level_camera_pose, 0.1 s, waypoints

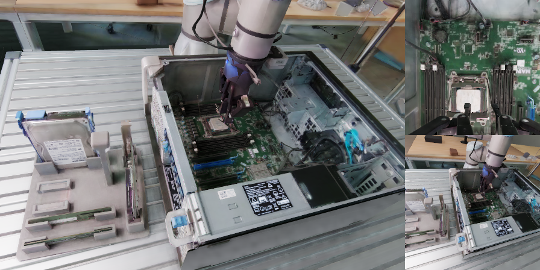R 123 409 427, 0 100 0, 29 -1 -96, 29. Camera 496, 12 75 65, 99 -15 0
R531602357500600500529499404029

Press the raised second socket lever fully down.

R526609356500600500529500404029
